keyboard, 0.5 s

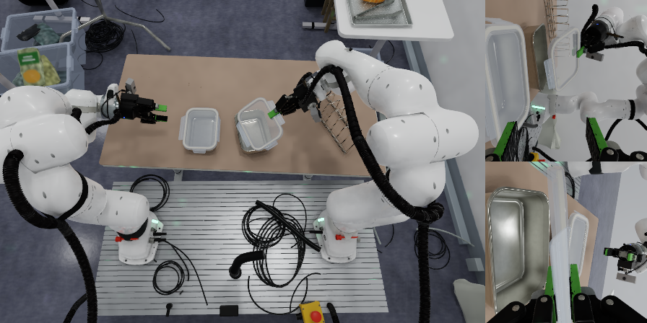R 124 922 584, -81 46 -37, -42 -89 -19, 14. L -290 922 586, 98 20 -2, 20 -98 0, 70. Camera 1080, 1 92 39, 100 -1 0

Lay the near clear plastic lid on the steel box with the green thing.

R> a14 f17 w1 k2 e7 j5 x14
